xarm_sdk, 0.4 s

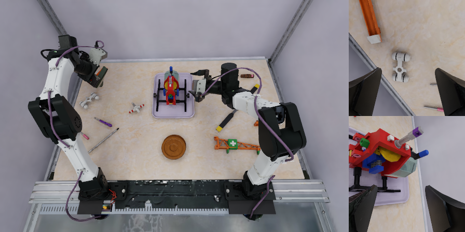R 440 -77 175, 36 90 -24, 68 -7 73, 78. L 485 384 163, 51 -16 -85, -58 -79 -20, 85. Camera -114 -18 855, 49 2 -87, 0 -100 -2
right.set_servo_cartesian([440.4, -77.2, 175.3, 108.4, -39.9, 146.5])
right.set_gripper_position(758)
left.set_servo_cartesian([484.7, 384.1, 163.4, -166.8, -29.5, -42.9])
left.set_gripper_position(835)

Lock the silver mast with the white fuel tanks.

right.set_servo_cartesian([440.2, -77.0, 175.1, 108.4, -39.9, 146.5])
left.set_servo_cartesian([482.2, 419.9, 125.0, -177.2, -29.0, -42.0])
left.set_gripper_position(840)
